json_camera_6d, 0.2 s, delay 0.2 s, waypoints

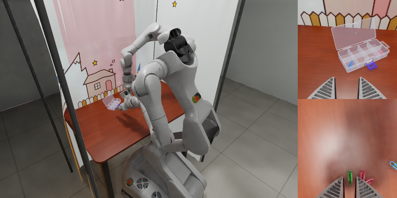R -168 -2 1588, 0 82 57, 48 50 -72, 18. L -234 65 1419, -57 20 80, 70 -41 59, 37. Base. Camera 923, 0 -83 -56
{"right": {"position": [-0.168, -0.002, 1.588], "rotation": [0.878, -0.274, 0.393, 0.479, 0.495, -0.725], "gripper": 0.018}, "left": {"position": [-0.234, 0.065, 1.419], "rotation": [-0.442, -0.892, -0.091, 0.696, -0.405, 0.593], "gripper": 0.037}, "base": [0.000, 0.000, 0.000]}

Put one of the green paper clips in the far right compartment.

{"right": {"position": [-0.164, 0.005, 1.593], "rotation": [0.878, -0.274, 0.392, 0.479, 0.497, -0.724], "gripper": 0.012}, "left": {"position": [-0.234, 0.066, 1.419], "rotation": [-0.441, -0.892, -0.096, 0.693, -0.407, 0.595], "gripper": 0.038}, "base": [0.000, 0.000, 0.001]}
